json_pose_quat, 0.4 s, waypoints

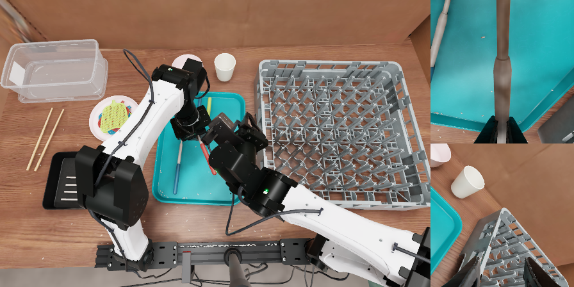R 327 -42 239, 95 -11 -30, 17 -61 77, 31. L 327 82 134, -14 -18 -97, 37 -92 11, 8. Camera 70 35 793, 33 0 -94, -2 -100 -1
{"right": {"position": [0.327, -0.042, 0.239], "rotation": [0.300, 0.738, 0.322, 0.512], "gripper": 0.031}, "left": {"position": [0.327, 0.082, 0.134], "rotation": [0.075, 0.976, 0.185, -0.087], "gripper": 0.008}}

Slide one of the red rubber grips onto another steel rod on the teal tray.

{"right": {"position": [0.364, -0.051, 0.202], "rotation": [0.202, 0.842, 0.186, 0.464]}, "left": {"position": [0.303, 0.117, 0.103], "rotation": [0.011, 0.995, -0.002, -0.097], "gripper": 0.000}}
